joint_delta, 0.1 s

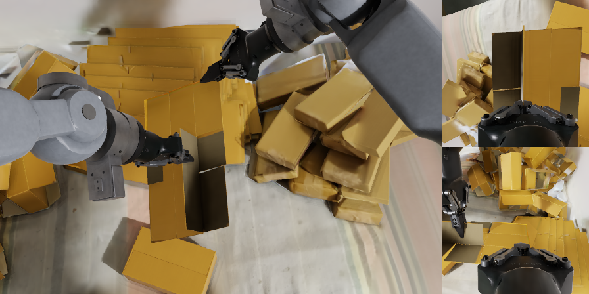R joints 29 77 -56 60 43 -15 -72, 544 145 384, -13 68 -72, 91 37 19, 0. L joints 81 63 -34 -128 -11 -17 7, 412 137 319, 35 -39 -85, -18 87 -47, 2. Camera 101 6 995, 46 11 -88, 23 -97 0

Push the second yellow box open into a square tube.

R487515495490496503513500 L500500500500500500500498
